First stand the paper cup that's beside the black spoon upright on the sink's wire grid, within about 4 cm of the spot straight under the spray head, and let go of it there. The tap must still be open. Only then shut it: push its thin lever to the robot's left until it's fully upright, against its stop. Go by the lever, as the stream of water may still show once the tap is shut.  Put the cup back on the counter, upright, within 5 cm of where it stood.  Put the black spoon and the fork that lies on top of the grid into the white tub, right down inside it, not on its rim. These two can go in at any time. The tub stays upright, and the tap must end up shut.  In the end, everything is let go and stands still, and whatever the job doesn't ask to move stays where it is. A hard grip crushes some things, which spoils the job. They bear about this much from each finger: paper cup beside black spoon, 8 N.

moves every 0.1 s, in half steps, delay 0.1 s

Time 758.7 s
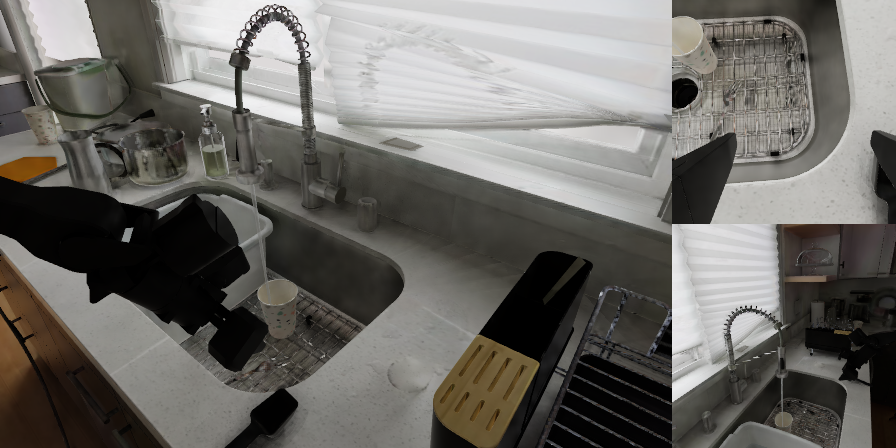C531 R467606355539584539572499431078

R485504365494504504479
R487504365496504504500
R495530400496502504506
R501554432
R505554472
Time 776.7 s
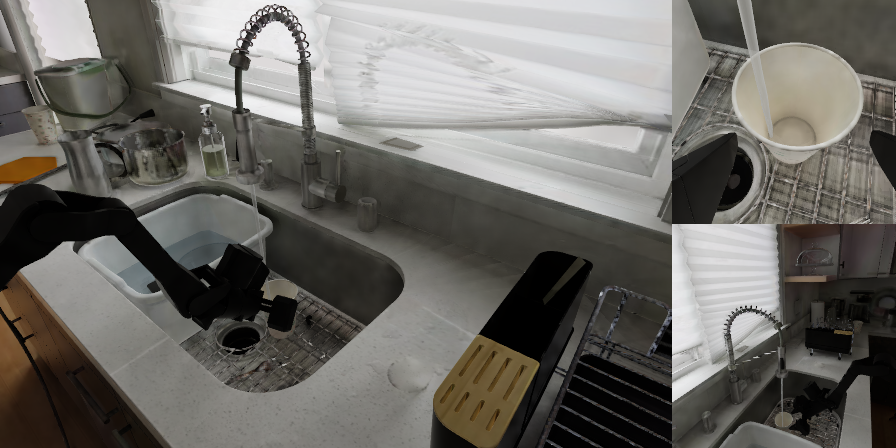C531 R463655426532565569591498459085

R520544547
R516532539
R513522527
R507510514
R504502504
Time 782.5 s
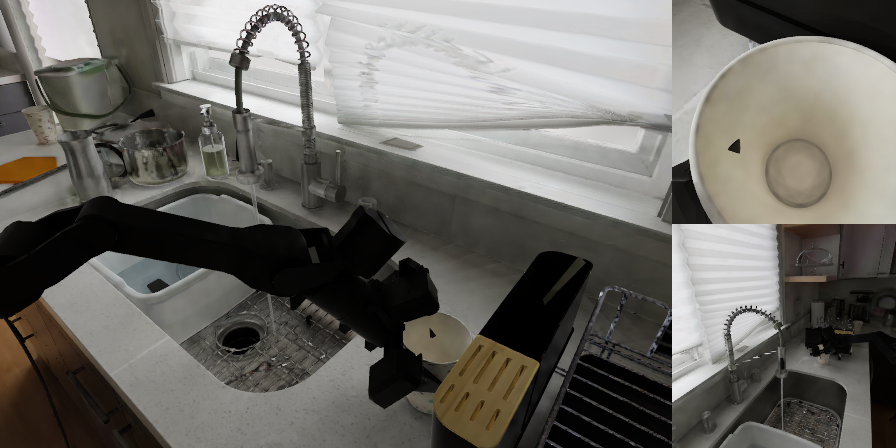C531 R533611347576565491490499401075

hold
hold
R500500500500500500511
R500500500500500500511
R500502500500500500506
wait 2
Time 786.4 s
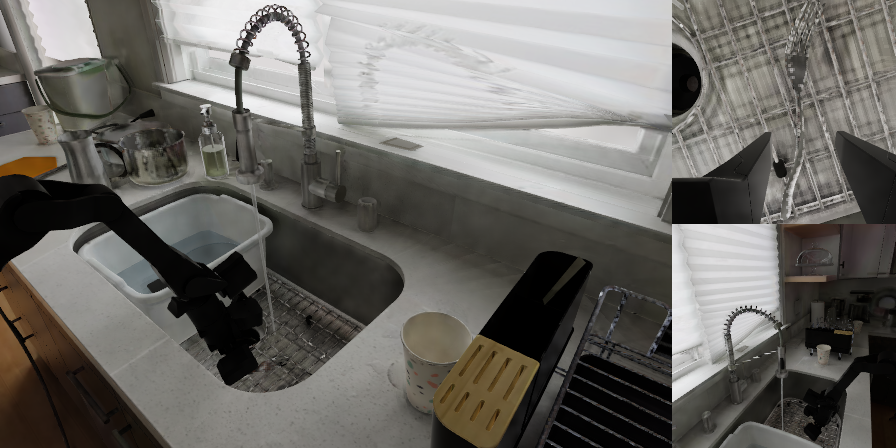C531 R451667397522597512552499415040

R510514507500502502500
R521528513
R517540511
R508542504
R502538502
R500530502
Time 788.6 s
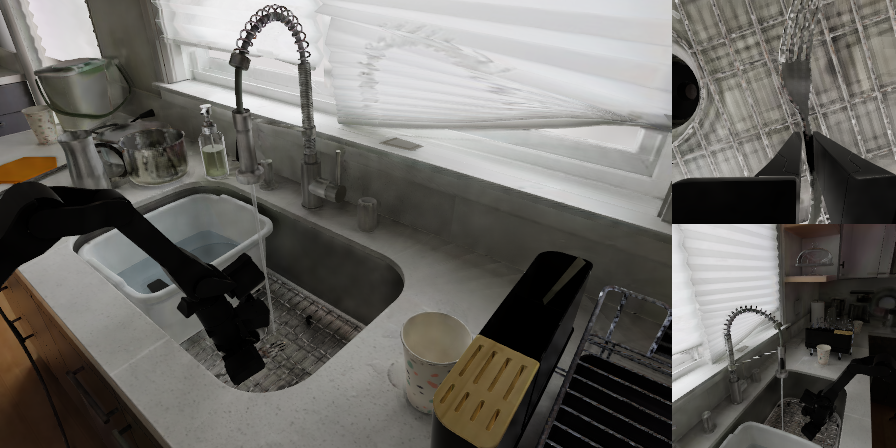C531 R453663399521597512552499414005

R496408500
R494440500
R498458500
R500480500
R500492500
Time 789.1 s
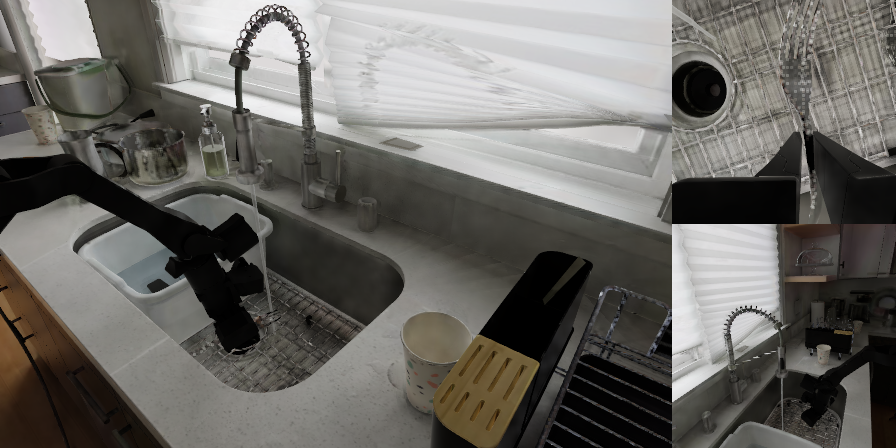C531 R452649399521597512552499414005

hold
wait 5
R496478506500492498496
R492454510500482496496
R481418519502466494496
R473396527504454494496
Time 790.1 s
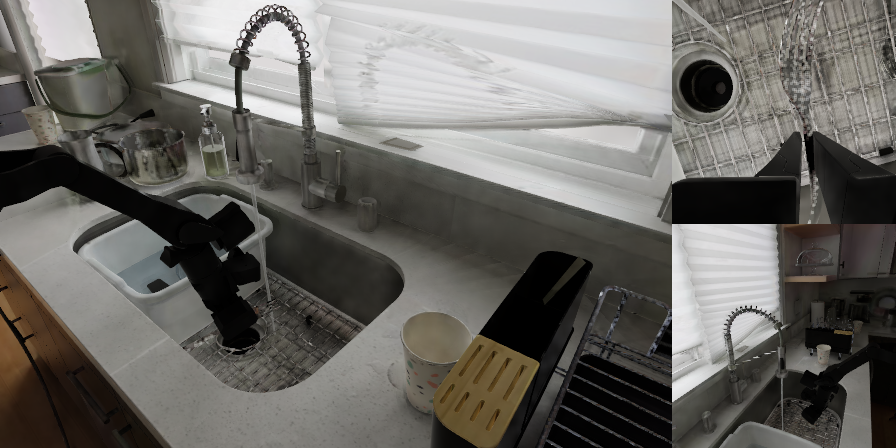C531 R451642400521597514558499419005

R462400540506446494496
R454414546504444492496
R445438555504444492496
R439452561506444494496
R432472569508444496496
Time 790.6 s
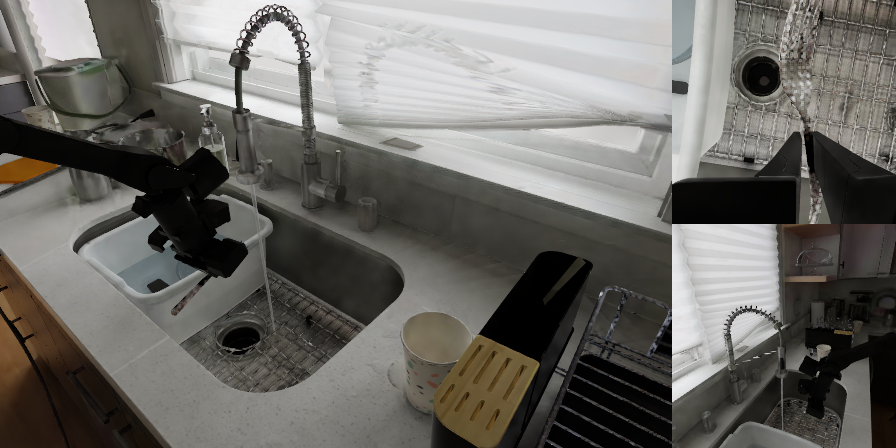C531 R441622412516595527589498454005

R428482572508444496496
R426492576508444496496
R424498576506444498496
R424498578506444500496
R422498576508444500496
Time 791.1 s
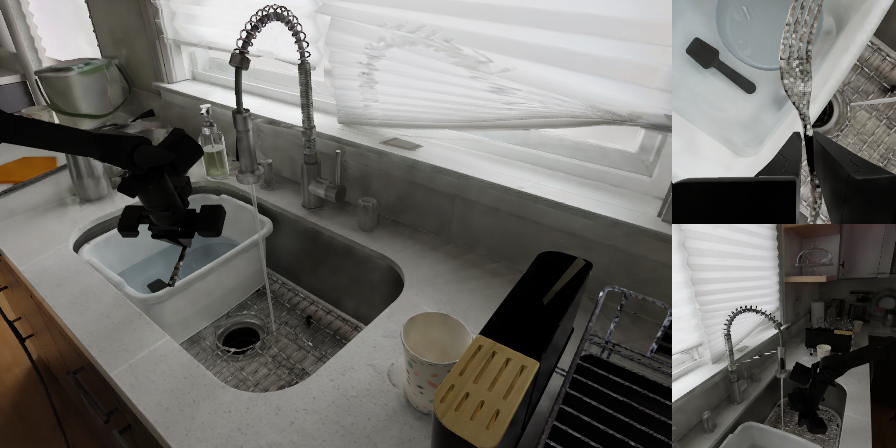C531 R423618431501592538600498501005

R424502576508444500496
R426506574508444500496
R437528567504444500496
R445550559502442500496
R468590538498448500496
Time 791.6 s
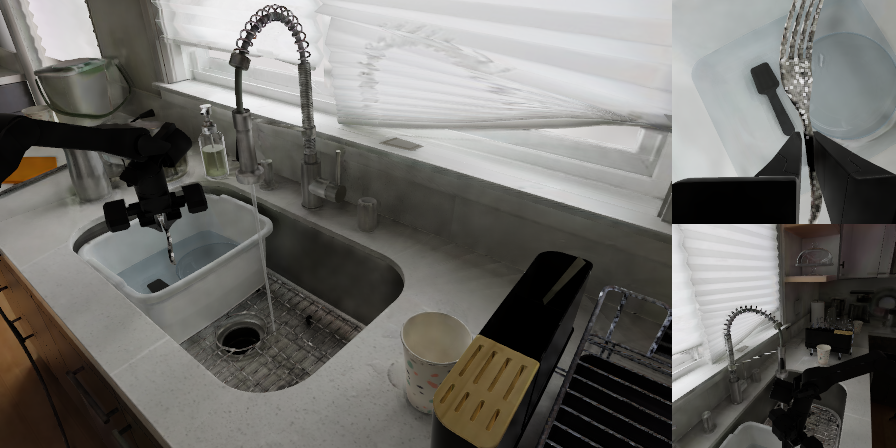C531 R405622449480590539588498548005

R485616523494452498496
R495626512494464498496
R498620508496474498496
R500610504500486498496
R500606502500492498496
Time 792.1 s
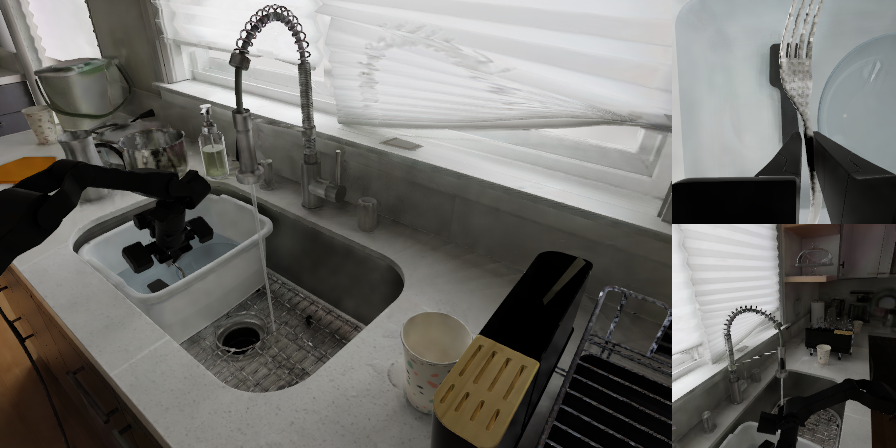C531 R401651453470591527567500574005

R498598498
R498588500
R498564500
R500542500
R500516500
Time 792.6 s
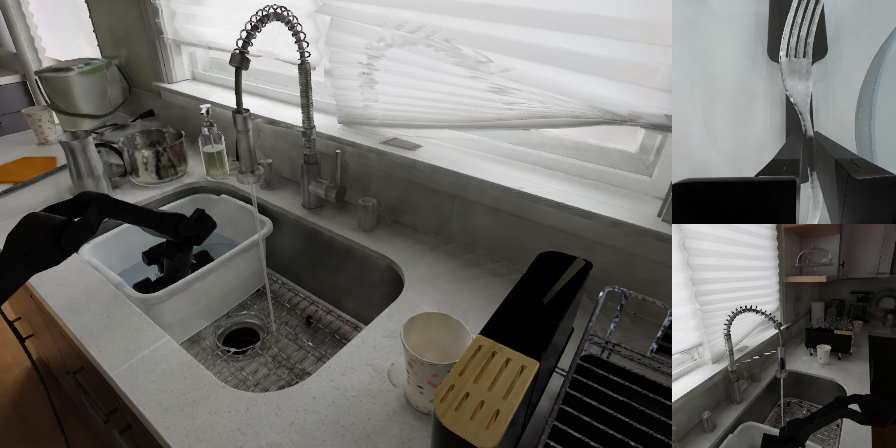C531 R400672452469591526565500576005

R500504502
hold
hold
hold
hold
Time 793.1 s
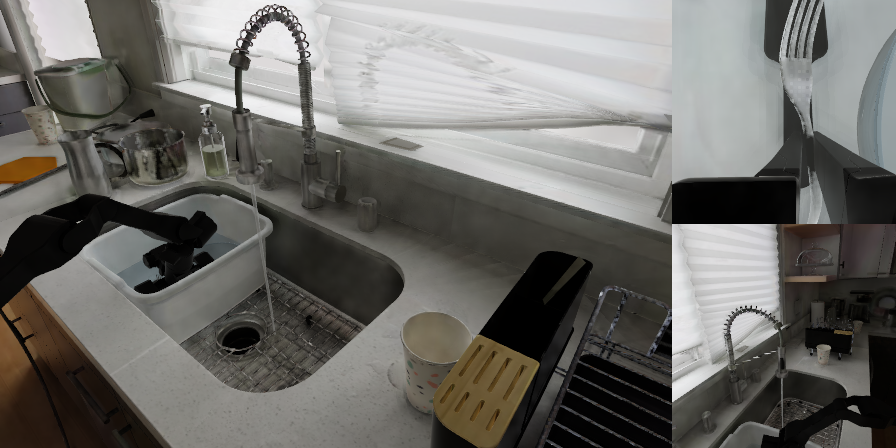C531 R400673452469591527565500576005

R502502498500498500514
R500502498500498500509
R500498502500498500508
R500500500500500500495
hold
hold
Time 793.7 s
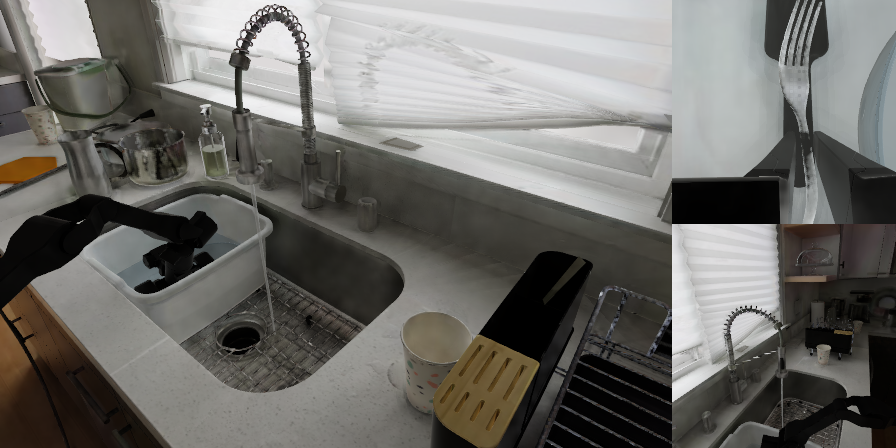C531 R400673452469591526564500576012

hold
hold
R502476498
R502450498
R504412500500502500500
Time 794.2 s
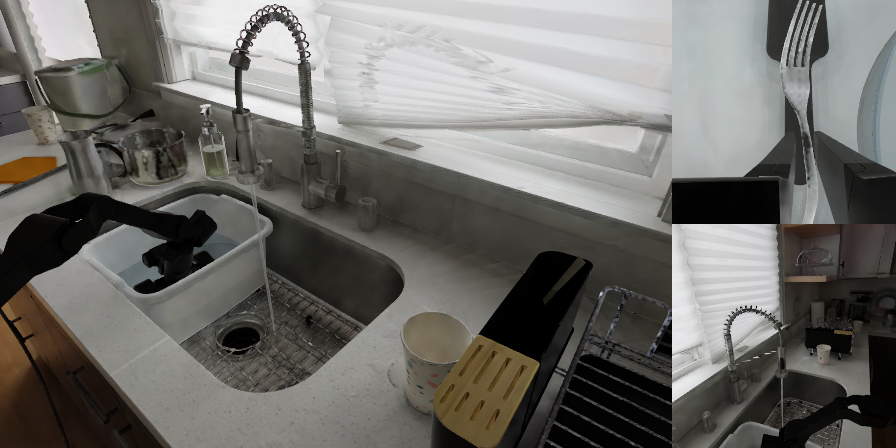C531 R401668452469591526565500576012

R506386496
R504372492500510502500
R505370486502514502500
R503372482504522504540
R501374476506526504540
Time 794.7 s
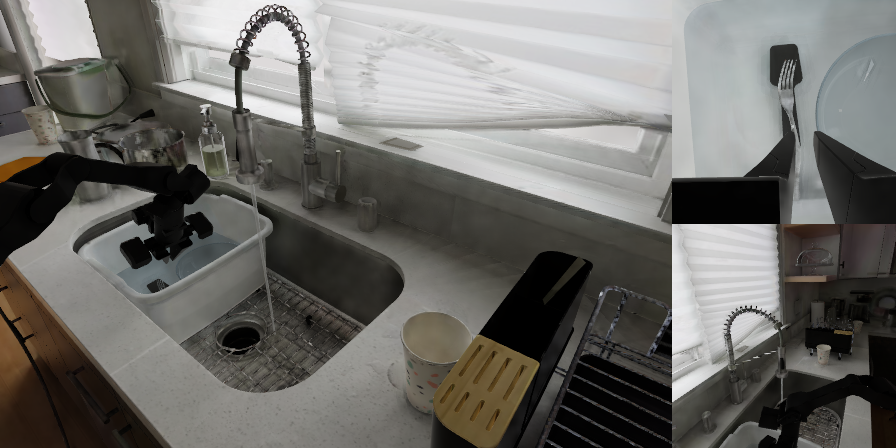C531 R402637451471591530571499570026

R501390478506524502540
R501410480504520502538
R501440488502514502525
R501460490502510500507
R500484494
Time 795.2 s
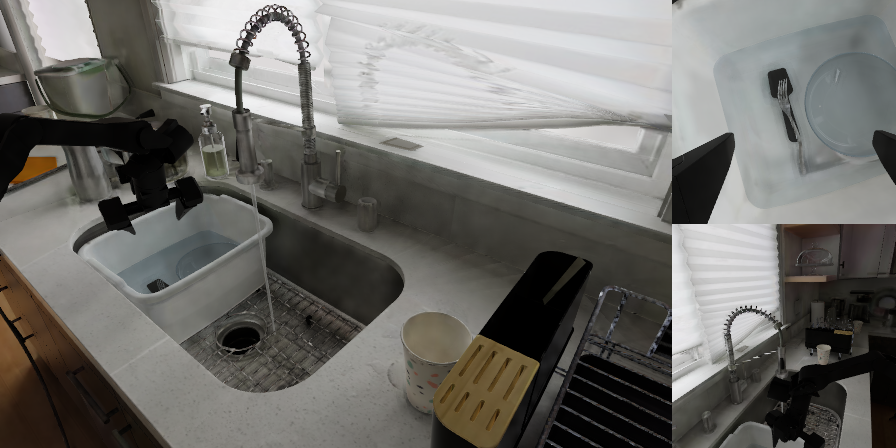C531 R403617447475589538582499557086

R500494498
hold
hold
hold
hold
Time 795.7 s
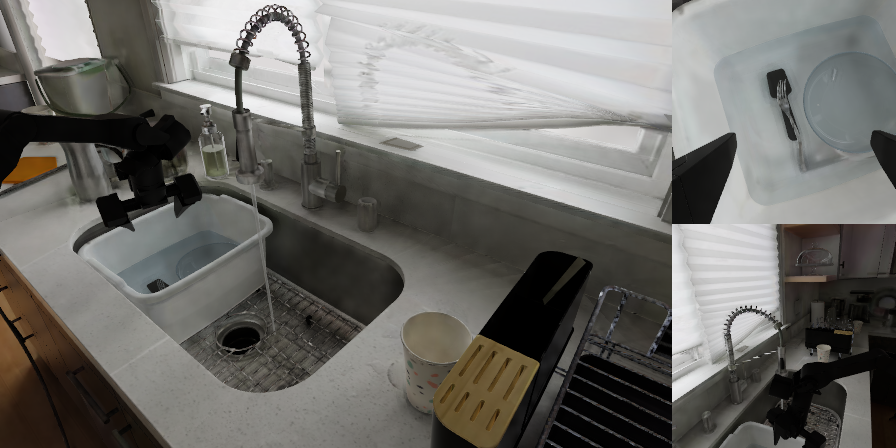C531 R403616447476589538582498557086

hold
hold
hold
hold
hold
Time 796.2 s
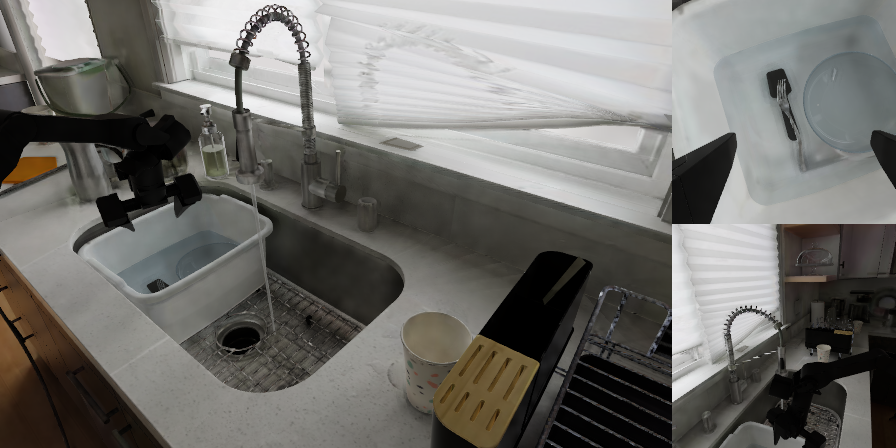C531 R403616447476589538582498557086

hold
hold
hold
hold
hold
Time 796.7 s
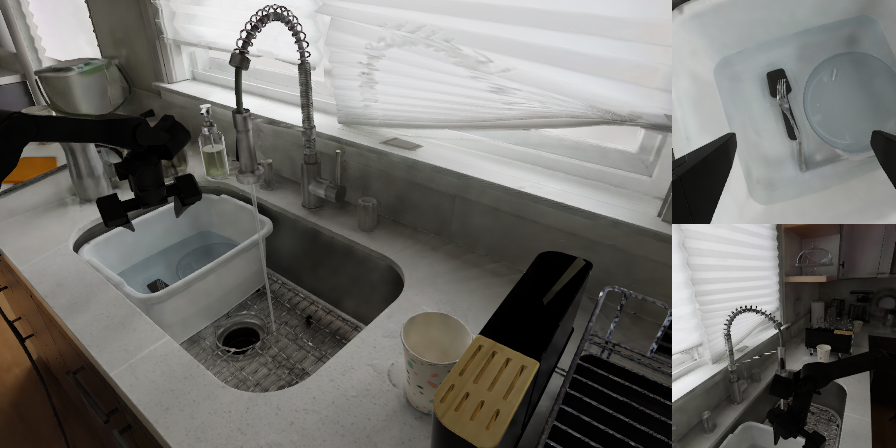C531 R403616447476589538582498557086

done
